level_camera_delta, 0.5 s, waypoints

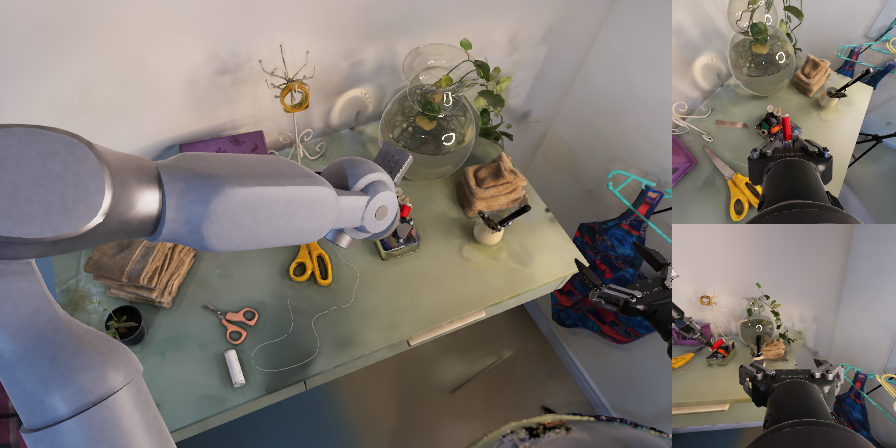R 425 717 395, -29 26 92, 95 0 30, 102. L 105 764 469, 29 87 41, 81 0 -58, 17. Camera 846, 0 85 53, 100 0 0

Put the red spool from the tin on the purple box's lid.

L421428572516514495483
